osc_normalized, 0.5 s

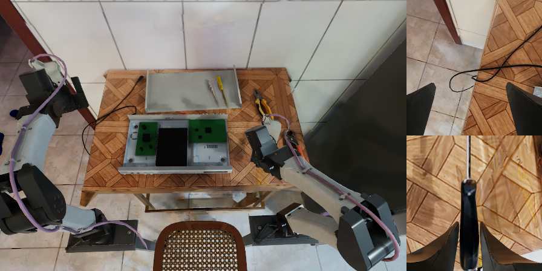R 250 -250 65, 61 -21 -77, -27 -96 5, 25. L 420 428 191, 78 21 -59, 26 -96 1, 87. Camera -85 -13 856, 47 -3 -88, -3 -100 1

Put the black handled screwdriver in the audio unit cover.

[0.001, 0.001, -0.009, -0.003, 0.004, 0.001, 0.74, 0.000, 0.000, 0.000, 0.000, 0.000, 0.000, -1.00]
